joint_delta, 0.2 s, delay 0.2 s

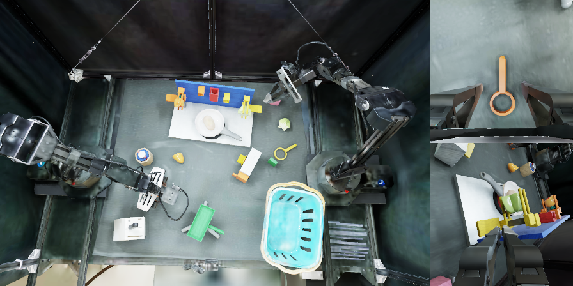R joints -77 13 27 62 78 -9, 264 -206 139, -34 79 -51, 29 60 75, 0. L joints -14 -1 50 -1 27 5, -74 178 22, -7 -24 -97, -95 32 -1, 57. Camera -192 -20 1043, 30 0 -95, 3 -100 1

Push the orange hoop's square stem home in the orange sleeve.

L498516502501485500501
